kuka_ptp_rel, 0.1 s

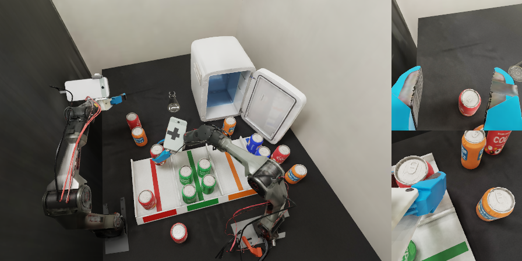R joints 24 107 -87 49 41 72, 302 152 138, 14 75 -65, 98 -20 -1, 69. L joints 78 85 -85 0 39 137, 508 354 301, 82 8 -57, 9 -100 -1, 74. Camera -131 -11 971, 56 -2 -83, -1 -100 2

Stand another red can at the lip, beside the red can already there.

R: PTP_REL {A1 0.21, A2 -1.45, A3 2.12, A4 1.22, A5 0.50, A6 -1.86}
R: GRIP(40.9)
